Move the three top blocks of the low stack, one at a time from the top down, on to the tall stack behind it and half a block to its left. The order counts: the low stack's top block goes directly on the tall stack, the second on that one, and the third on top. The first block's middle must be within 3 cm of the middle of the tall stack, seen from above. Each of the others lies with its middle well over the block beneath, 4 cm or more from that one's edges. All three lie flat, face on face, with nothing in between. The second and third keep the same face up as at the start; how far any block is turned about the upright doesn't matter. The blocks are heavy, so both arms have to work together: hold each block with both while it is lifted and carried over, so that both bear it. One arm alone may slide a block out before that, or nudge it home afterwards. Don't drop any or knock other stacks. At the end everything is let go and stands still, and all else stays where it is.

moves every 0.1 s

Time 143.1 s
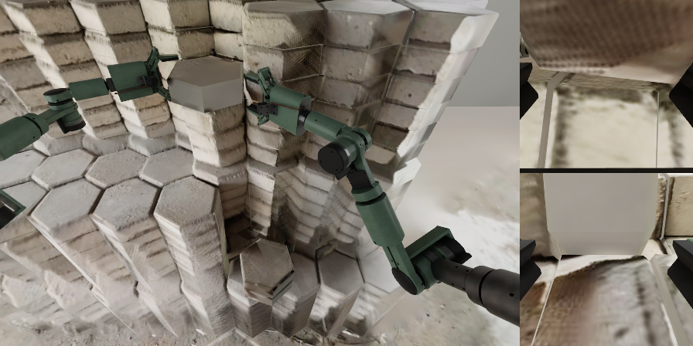C541 R493571418432499573501400500076e582627313 L445569450587500549503600495077e358579332 E496542

hold
L500502500
L500505500
L500503499
L500504499
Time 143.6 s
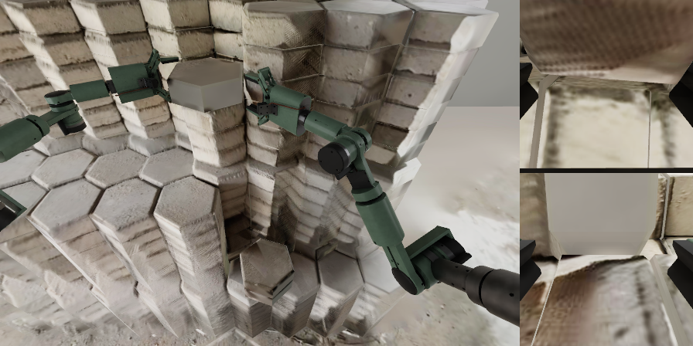C541 R493571418432499573501400500076e582627313 L445570450587499549503600495077e359580332 E496542

L500504500
L500504500
L500503500
L500504500
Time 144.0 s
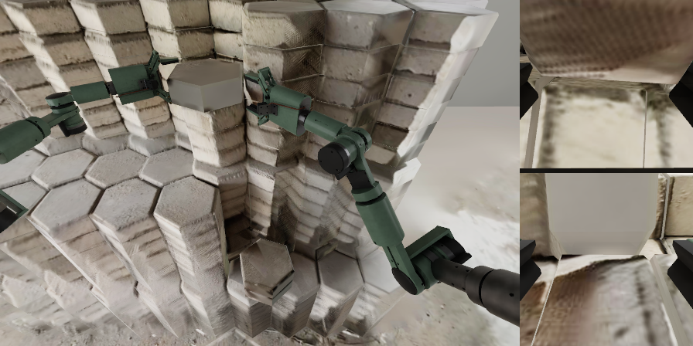C541 R493571418432499573501400500076e582627313 L445571450587499549504600495077e359581332 E496542

L501505499
L500504500
L500505500
L500506500
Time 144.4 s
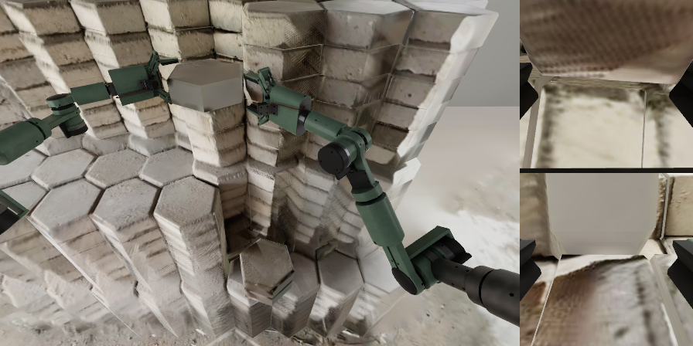C541 R493571418432499573501400500076e582627313 L445571450587498549505600495077e359581332 E496542

L500506500
L500505500
L499506500
L500508500
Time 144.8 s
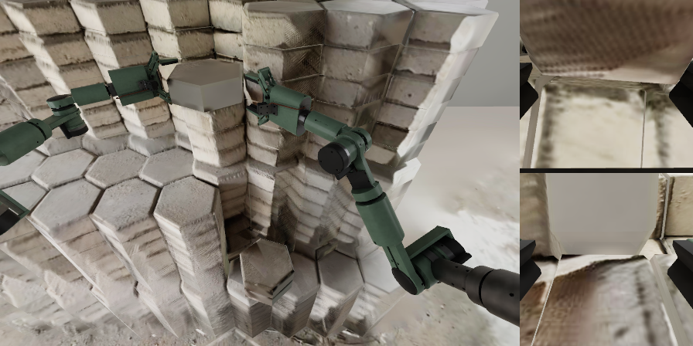C541 R493571418432499573501400500076e582627313 L445571450587497549506600495077e359581332 E496542

L500509500
L500507500
L500504500
L500504500
L500504500
L499505500
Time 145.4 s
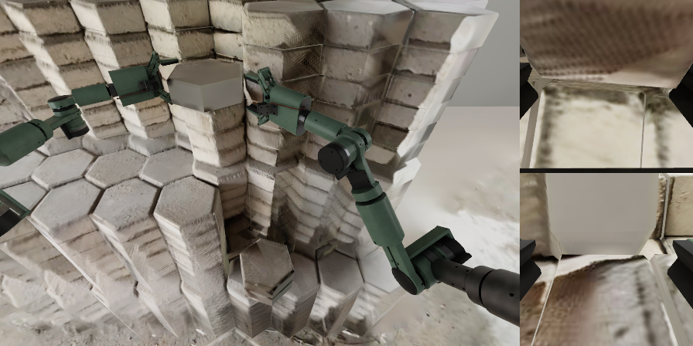C541 R493571418432499573501400500076e582627313 L445571449588497548506600495077e360582332 E496542

L499505500
L500502500
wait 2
R502500499 L495501497
R503500497 L490500494
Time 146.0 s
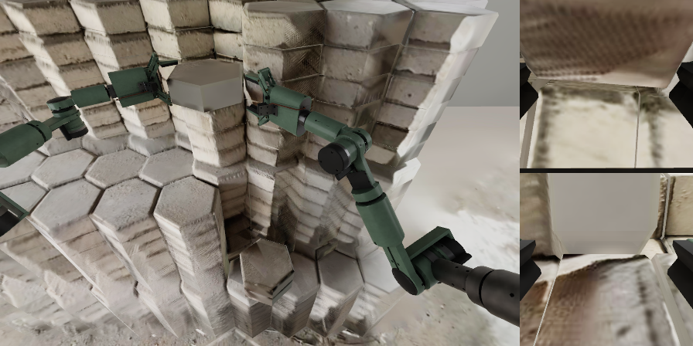C541 R493571418432499573501400500076e583627313 L444572448588497548506600495077e358582331 E496542

R502501496 L488500493
R502500497 L488500492
R500501496 L491501490
R497502495 L494503489500499501500
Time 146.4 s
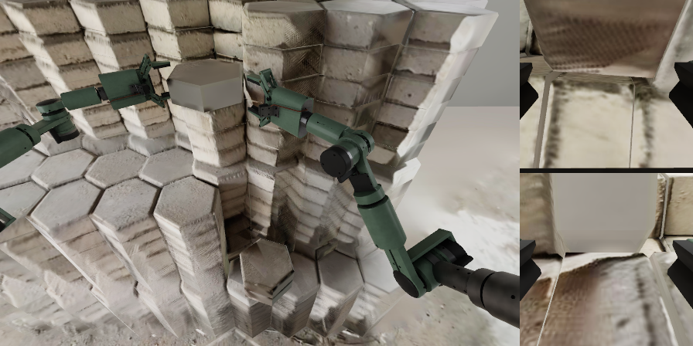C541 R494572417432499573501400500076e583628312 L440572444588497548506600496077e353584327 E496542

R497502496 L496503490
R495502496500499500500 L497503489500498500500
R494503495 L499503487
R494503495 L499505487500499501500
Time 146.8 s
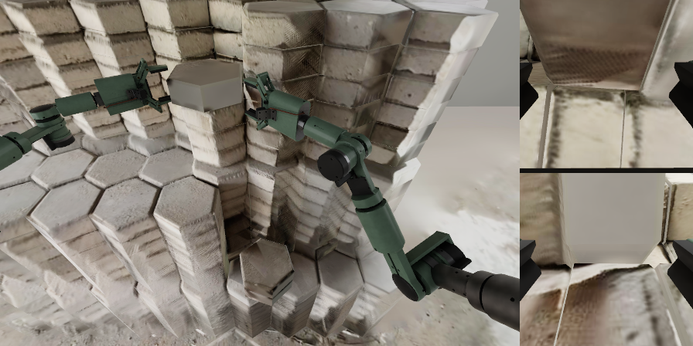C541 R492573415431500573500400500076e582629311 L439574439587497550505600496077e347586322 E496542

R493503495500499500500 L499505487501499501500
R496502497 L498503492
R496502496 L499503492500499501500
R493503495500499500500e493502493 L501503488500498501500
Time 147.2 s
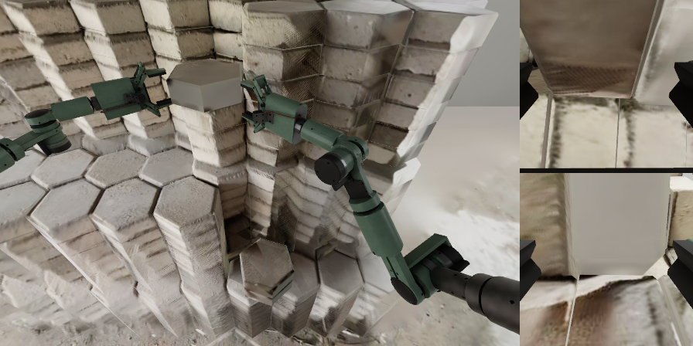C541 R489574413431500572500400500076e581630309 L439575435586498551504600497077e342588318 E496542

R492503495 L501504486
R493503495500499500500 L500504487500498501500
R493504495 L500504487
R495503497 L500504491
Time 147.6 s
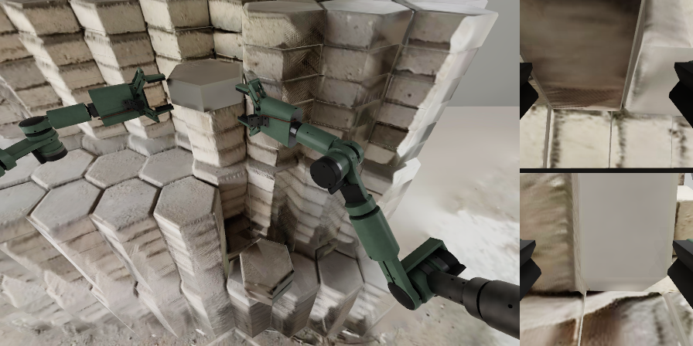C541 R486576411430500571500400500076e579630307 L439576429585499553503600498077e338590313 E496542

R495502496500499500500 L501503491500499501500
R494503495 L501503488501498501500
R493504495500499500500 L501504487
R493503495 L501505487500499501500
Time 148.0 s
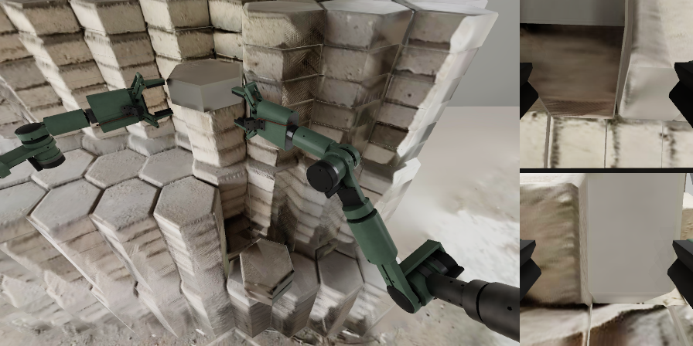C541 R484577409429500570500400500076e578631306 L439578424584499555502600498077e335592309 E496542

R493503495500499500500 L501504487500498501500
R495502496 L500503492
R494502497 L501503491500499501500
R492503496500499500500 L502503488
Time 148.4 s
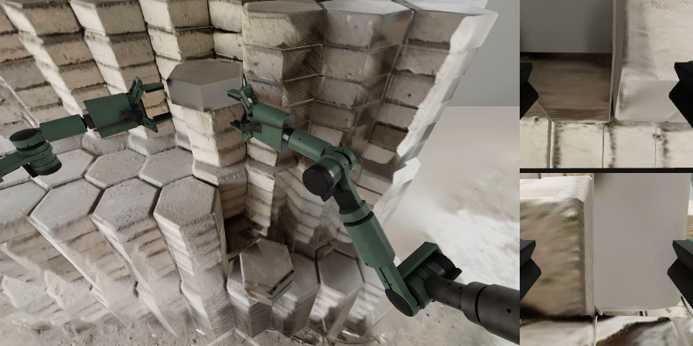C541 R481578408428500570500400500076e577631305 L440579420583500556501600499077e332592305 E496542

R492504495 L502504487501499501500
R492503496500499499500 L502504487501498501500
R494502498 L502502492
R493502500 L505502495
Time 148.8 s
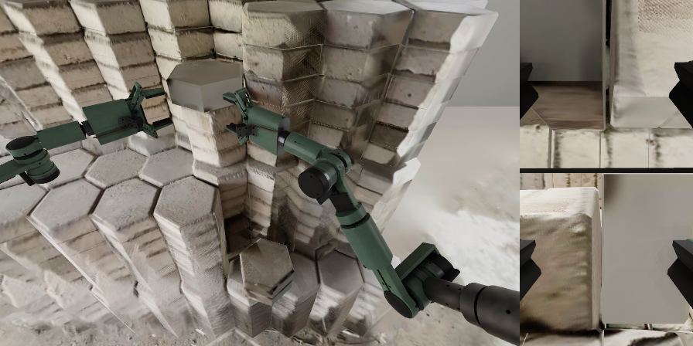C541 R478580407427501569500400500076e576631304 L441580415582500558500600500077e330594302 E496542

R489502500501499500500 L508503494500499500500
R492501499 L506502496
R494500502 L506501501
R492499504 L508499504
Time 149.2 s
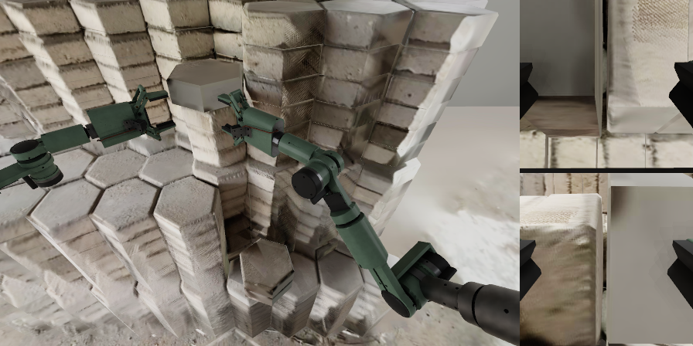C541 R475581407427500568499400500076e574630304 L444582414581500558500600500077e330594302 E496542

R493499504 L509500504
R494499504 L508499504
R495500504 L507499504
R496499503 L505499503
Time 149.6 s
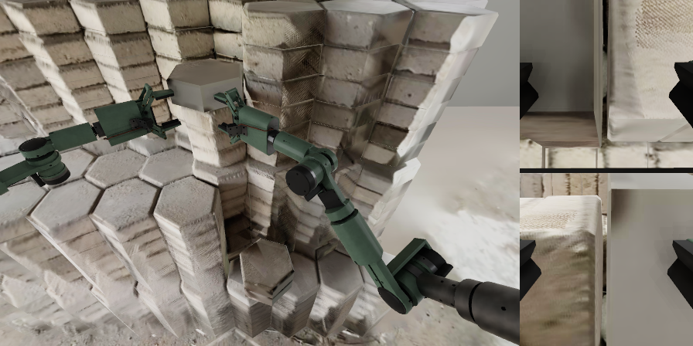C541 R472581409427500568499400500076e572629305 L447582416581500558500600500077e332594304 E496542

R497499503 L504499502
R498499503 L503500502
R499499503 L502500503
R500499503 L502499503
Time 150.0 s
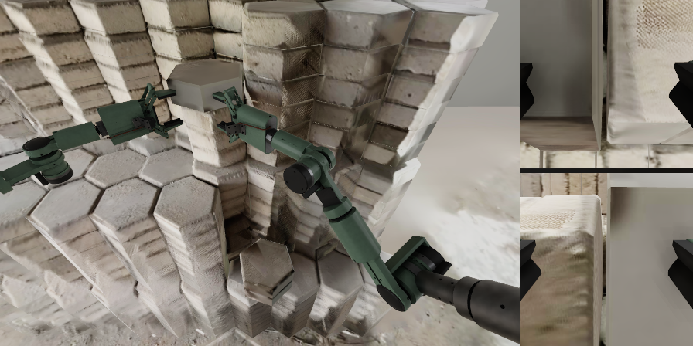C541 R471581410427500568499400500076e572628306 L448582417581500559500600500077e333595305 E496542

R500500502 L502499502
R500500502 L502500502
R500499503 L502499502
R500499503 L501499503
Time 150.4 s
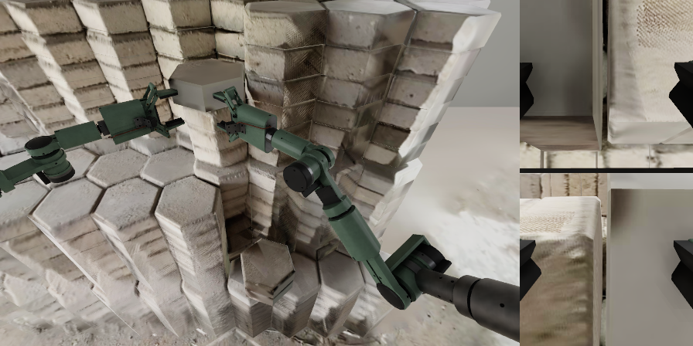C541 R471581411427500568499400500076e572628307 L449582417581500558499600500077e334594306 E496542

R500499503 L501500503
R500499503 L502499503
R500499503 L501499503
R500499503 L501499502
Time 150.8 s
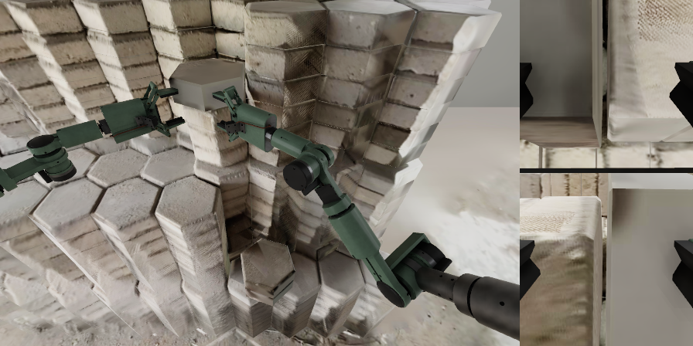C541 R471581412426500568499400499077e572628308 L449582419581500559500600500077e335594307 E496542

R500499503 L502499502
R500499503 L503499502
R500499503 L502499502
R500499503 L502500502
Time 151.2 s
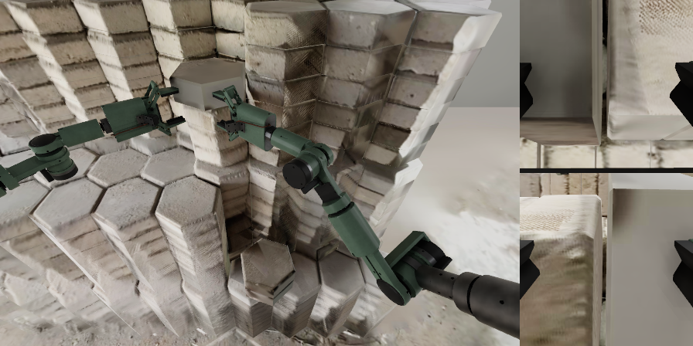C541 R471581413426500568499400499077e572627309 L449582421581500559500600500078e336594308 E496542

R500499503 L502500503
R500500500 L500500500 B500500500
R500500500 L500500500 B500500500
R501500497
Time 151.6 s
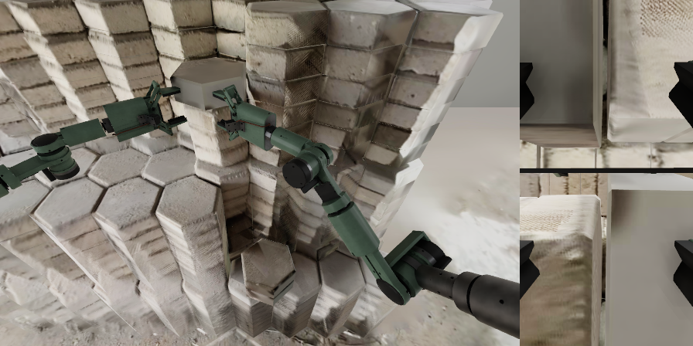C541 R471581413427500568499400499077e572627309 L450582421581500559500600500077e336595308 E496542

R500499496
hold
hold
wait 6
R505499495 L495499496
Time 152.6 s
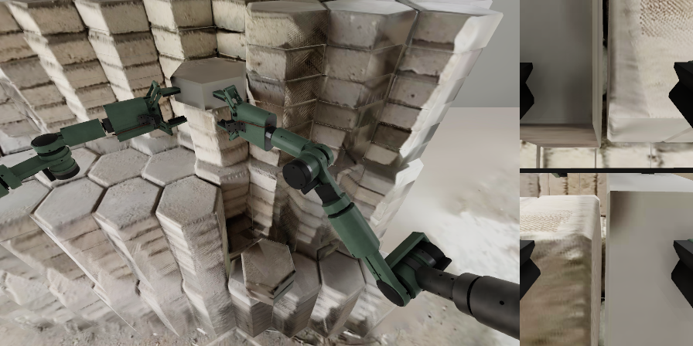C541 R471580412427499568500400499076e572628308 L450581420581500559500600500077e336595308 E496542

R509500491 L491499492
R506501494 L493500495
R504501493 L495501493
R505500490 L495500489
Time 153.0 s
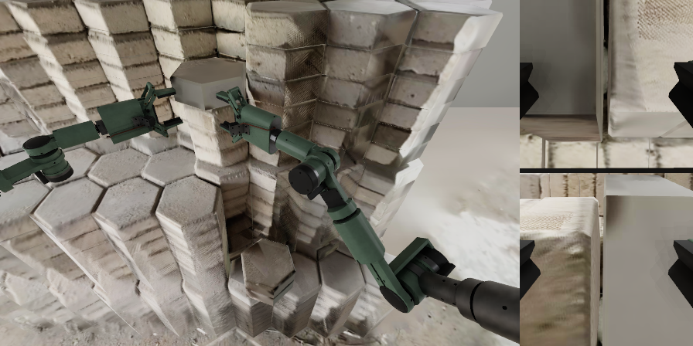C541 R474580409427499568500400499076e574630306 L447581417581500558500600500077e333595305 E496542

R505500489 L494500490
R505500490 L495500491
R504500491 L495500491
R503500493 L496500493
